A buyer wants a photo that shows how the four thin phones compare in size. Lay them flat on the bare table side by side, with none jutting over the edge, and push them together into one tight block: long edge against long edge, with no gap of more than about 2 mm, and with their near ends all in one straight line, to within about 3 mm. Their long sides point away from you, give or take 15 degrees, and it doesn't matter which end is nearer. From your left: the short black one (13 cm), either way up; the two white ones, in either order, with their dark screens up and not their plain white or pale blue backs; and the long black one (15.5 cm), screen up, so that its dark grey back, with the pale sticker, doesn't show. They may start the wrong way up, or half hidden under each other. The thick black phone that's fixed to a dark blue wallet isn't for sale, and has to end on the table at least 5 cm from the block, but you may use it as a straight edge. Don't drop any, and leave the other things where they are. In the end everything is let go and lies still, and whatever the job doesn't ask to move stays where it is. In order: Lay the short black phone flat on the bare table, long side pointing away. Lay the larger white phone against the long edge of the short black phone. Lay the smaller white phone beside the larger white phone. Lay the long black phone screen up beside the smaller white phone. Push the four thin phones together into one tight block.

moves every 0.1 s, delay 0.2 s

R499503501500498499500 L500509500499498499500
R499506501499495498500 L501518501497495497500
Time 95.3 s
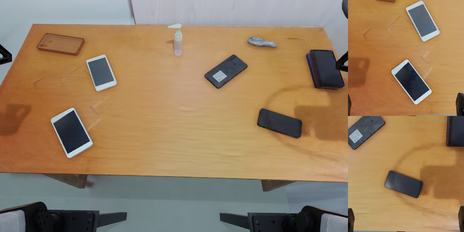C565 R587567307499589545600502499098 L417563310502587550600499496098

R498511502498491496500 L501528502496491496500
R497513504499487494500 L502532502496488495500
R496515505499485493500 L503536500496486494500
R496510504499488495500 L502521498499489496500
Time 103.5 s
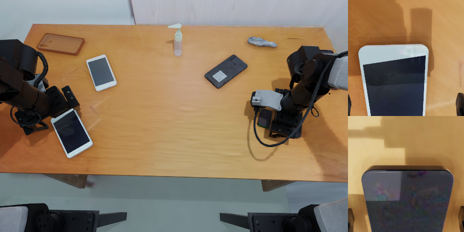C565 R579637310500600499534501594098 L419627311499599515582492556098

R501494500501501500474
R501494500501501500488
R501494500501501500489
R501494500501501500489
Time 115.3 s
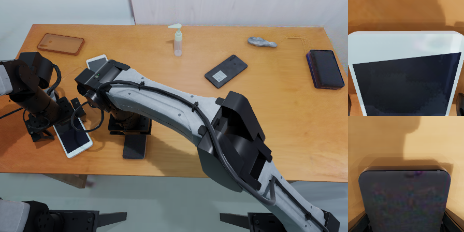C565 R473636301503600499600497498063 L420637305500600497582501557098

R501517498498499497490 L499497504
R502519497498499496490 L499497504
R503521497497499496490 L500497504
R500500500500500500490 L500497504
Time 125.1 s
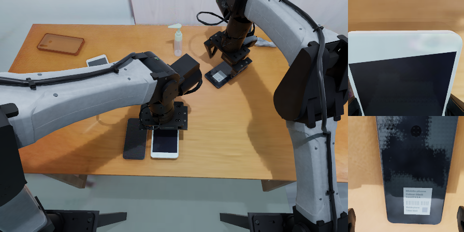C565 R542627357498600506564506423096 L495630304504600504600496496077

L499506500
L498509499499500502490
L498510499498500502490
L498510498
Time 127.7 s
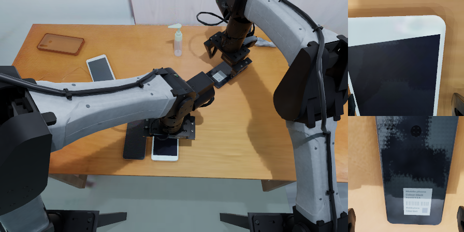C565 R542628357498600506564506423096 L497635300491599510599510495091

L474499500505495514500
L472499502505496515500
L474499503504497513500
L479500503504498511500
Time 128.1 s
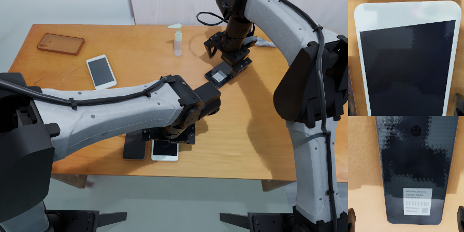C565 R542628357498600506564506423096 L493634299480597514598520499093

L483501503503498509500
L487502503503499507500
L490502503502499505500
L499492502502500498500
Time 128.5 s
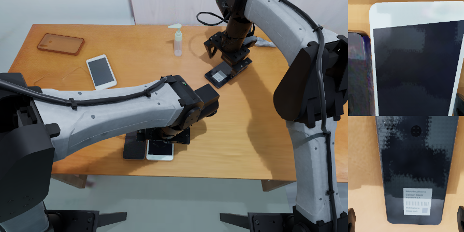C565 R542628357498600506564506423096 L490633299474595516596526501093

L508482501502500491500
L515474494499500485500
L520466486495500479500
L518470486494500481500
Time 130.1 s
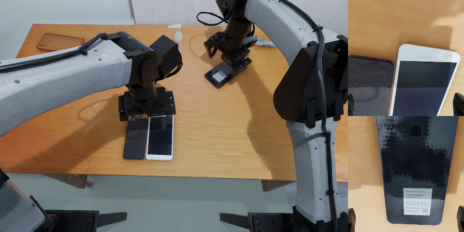C565 R542628357498600506564506423096 L481624312500600505599499515093

L469496531502497498500
L475498525
L475502524500498500505
L475504527500498500505
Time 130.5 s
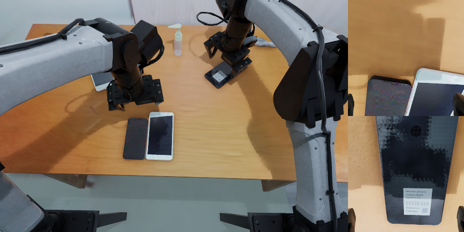C565 R542628357498600506564506423096 L474622320502600507598496520093

L469505532500497501500
L474504522
L474504522500498501500
L473503524500498501500
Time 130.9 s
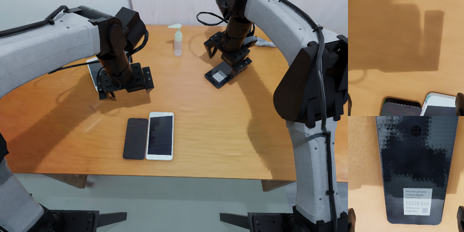C565 R542628357498600506564506423096 L468622328503600508597495524097

L466504530499496501500
L473505521
L474505521499498500500
L472504523499498500500
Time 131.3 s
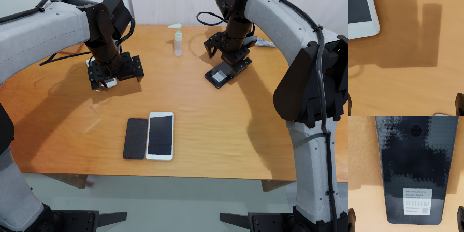C565 R542628357498600506564506423096 L461622337503599510596495529097

L467504529500496500500
L472505520499497501500
L474506519498498501500
L474504521499498501500
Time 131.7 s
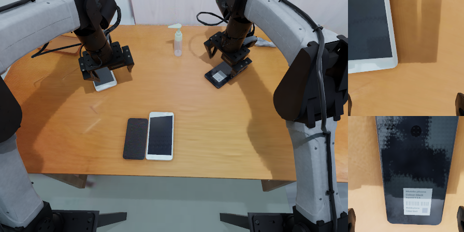C565 R542628357498600506564506423096 L451622347502599511594494535097

L472505525500497500500
L472505521499497500500
L476508516498498501500
L482509512497499500500
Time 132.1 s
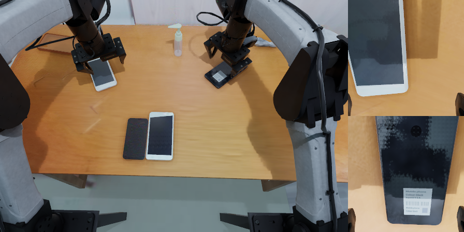C565 R542628357498600506564506423096 L445622355502599512592494538097

L484510509
L485510507497499500500
L486509506
L487508505
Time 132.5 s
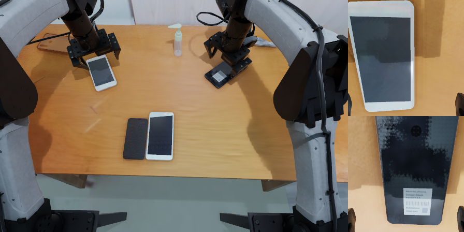C565 R542628357498600506564506423096 L441624360501599511591494540097

L489508503
L489510501497500500500
L490512499496500501500
L491513498496500501500
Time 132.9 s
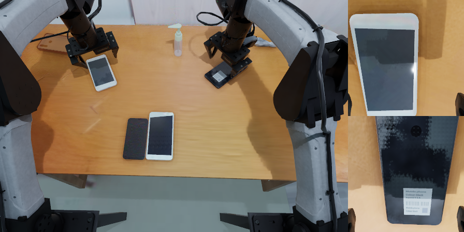C565 R542628357498600506564506423096 L440624361501599511591494541097

L492510498
L492507498
L492506498
L492506498
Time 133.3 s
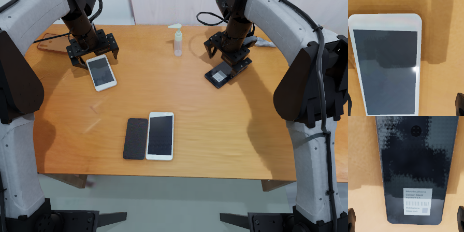C565 R542628357498600506564506423096 L439626361501600509591495541097

L492506498
L492506498
L492506498
L492506498
L492506497
L492506498
L492506497
L492506498
L492507497
L492507498
L492507497
L492507497
L492507497
L492506497
L492507497
L492507497
L492506497
L492507497
L492507497
L492507497
L492507497
L491507494496499500500
L490508491495499500500
L490508492495499500500
L491511493495499500500
L492514494495499500500
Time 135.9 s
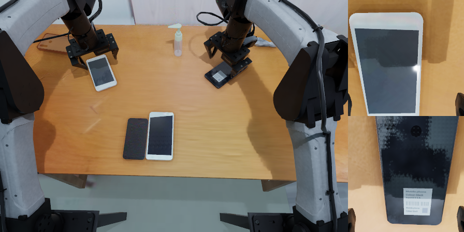C565 R542628357498600506564506423096 L439626361501600508591496541097

L493515495495499500500
L493516494495499500500
L493516494495499500500
L493514494495500500500
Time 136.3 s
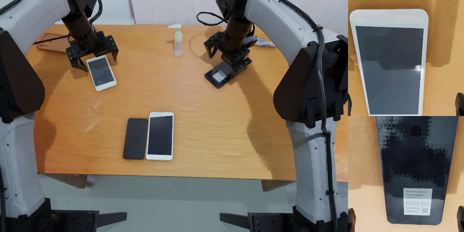C565 R542628357498600506564506423096 L439628360501600506591497542097

L492516494494500500500
L493518494494500500500
L493515495496499500500
L493513496496499500500
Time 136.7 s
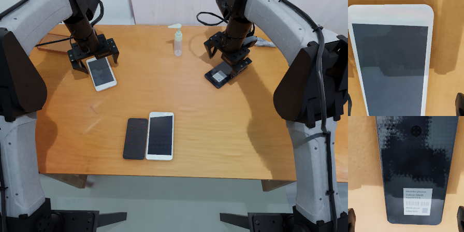C565 R542628357498600506564506423096 L439631359500600503591499542097

L492514494495499500500
L492515494495500500500
L493516495496500500500
L493515495496500500500
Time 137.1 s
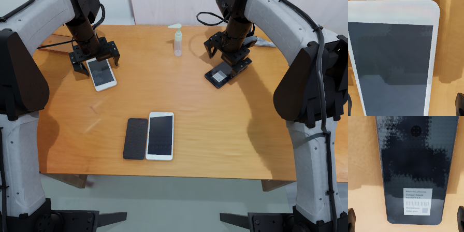C565 R542628357498600506564506423096 L439633359500600501591499542097

L492515494495499500500
L492517493495499500500
L492518493495499500500
L492516493495499500500
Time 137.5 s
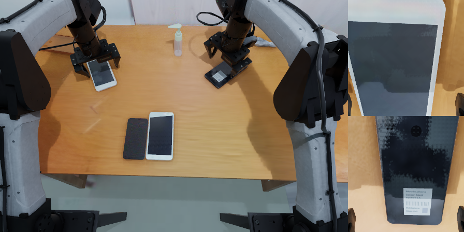C565 R542628357498600506564506423096 L439635359500600500591500542097

L492518493494499500500
L492520492494500501500
L492517493495500500500
L500500500500500500500
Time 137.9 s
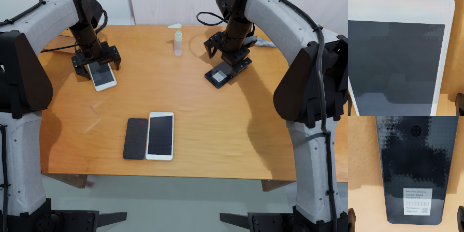C565 R542628357498600506564506423096 L439637358500600498591501542097

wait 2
L497501500
L497501500500500500463
L497501500500500500463
L497502499499500500482
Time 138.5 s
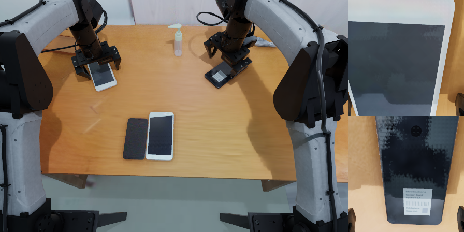C565 R542628357498600506564506423096 L438636359500600498591501542079

L497502499499500500488
L497502499499500500488
L498502500500500500488
L498480504505500500490
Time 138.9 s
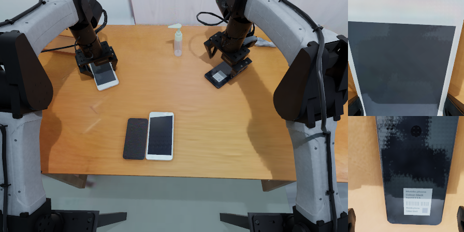C565 R542628357498600506564506423096 L439636359500600499591500542074

L498457506510500499490
L498447507513500499490
L498436508515500499490
L502442504514500499490
L505455498510501499490
L516469487506503499490
L528478477504505499490
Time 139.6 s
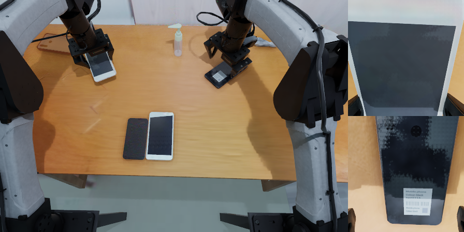C565 R542628357498600506564506423096 L439623361501599510591494542074

L532482474503505499490
L534482473503505499490
L532483473503504499490
L532485471503504499490
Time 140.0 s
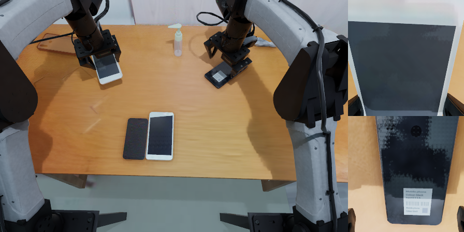C565 R542628357498600506564506423096 L449621354502599510593494535074

L523486478503502499490
L523487478503502499490
L524489477503502499490
L529490472502503499490
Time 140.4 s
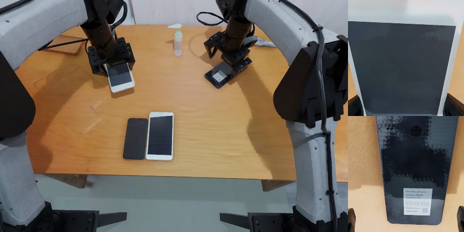C565 R542628357498600506564506423096 L459621346504599510595494530074

L523489477502503499490
L523489478502503499490
L523489477503502499490
L527490473502503499490
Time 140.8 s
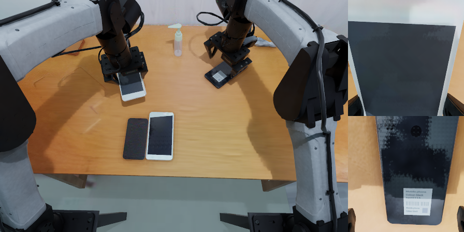C565 R542628357498600506564506423096 L469621339504600508597494525074

L522490477503502499490
L522491478503503499490
L522492476502503499490
L526492473502503499490
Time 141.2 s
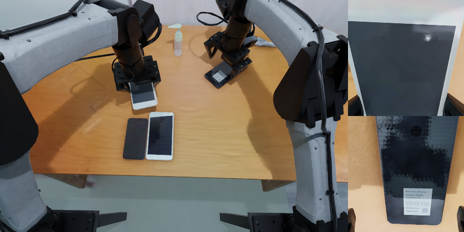C565 R542628357498600506564506423096 L478622331505600507598494521074

L521491478502503499490
L521491478502503498490
L522492477502503498490
L526494474502503498490
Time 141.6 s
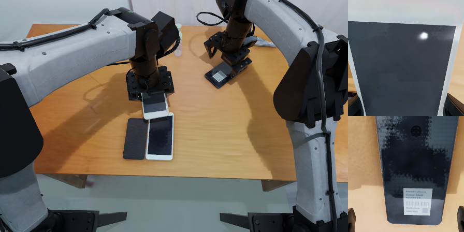C565 R542628357498600506564506423096 L487623325505600506599494516074

L521493478502503498490
L521494477502503498490
L522496476501503499490
L526498473501503499490
